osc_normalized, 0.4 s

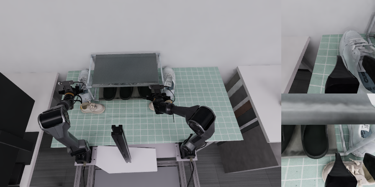R 329 -156 121, 70 -11 -71, -7 -99 8, 47. L 405 402 135, 86 16 -48, 12 -99 -12, 42. Camera -187 -15 1040, 50 -3 -87, -4 -100 1

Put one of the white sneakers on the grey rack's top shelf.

[-0.022, -0.293, 0.035, -0.016, 0.010, -0.034, 0.17, -0.003, 0.006, -0.001, -0.003, 0.000, 0.007, 0.17]
